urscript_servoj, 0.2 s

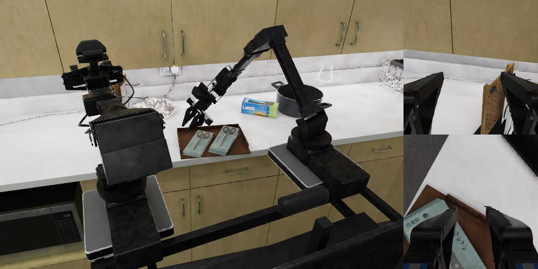R joints 17 41 8 67 45 -147, 438 -27 117, 6 70 -72, 92 25 32, 32. L joints 4 -55 68 0 -16 1, 294 311 466, 100 7 5, 7 -100 -1, 65. Camera -591 313 747, 79 -32 -53, -37 -93 0
servoj([0.2990, 0.7093, 0.1394, 1.1618, 0.7938, -2.5643]) # right
rq_move(131) # right
servoj([0.0727, -0.9653, 1.1822, 0.0009, -0.2803, 0.0094]) # left
rq_move(0) # left

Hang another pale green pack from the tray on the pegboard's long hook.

servoj([0.3007, 0.7005, 0.1082, 0.9037, 0.7695, -2.4610]) # right
rq_move(127) # right
